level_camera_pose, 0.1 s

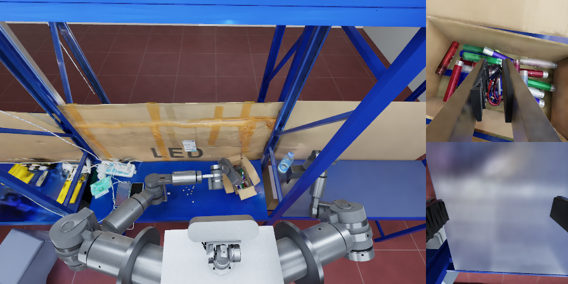R 535 1224 561, -1 100 -2, 100 1 7, 96. L 181 1211 604, 51 81 29, 49 0 -87, 12. Camera 1299, 1 82 57, 100 -1 0
R634806390499600498600501507096 L545803401551581529549500413012

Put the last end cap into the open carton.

L545804401551581530550500414009
